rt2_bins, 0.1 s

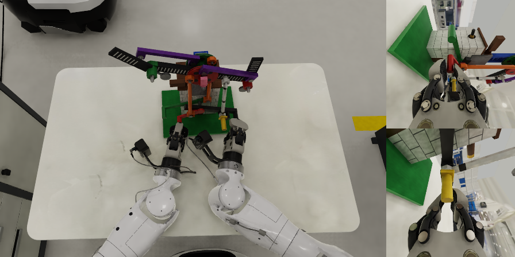R 546 -106 78, 97 -24 -8, 0 -31 95, 14. L 542 74 81, 97 -24 0, 0 0 100, 15. Camera 186 53 897, 39 -2 -92, -6 -100 0

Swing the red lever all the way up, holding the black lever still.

0 128 128 128 128 128 128 240 127 129 129 133 128 128 238
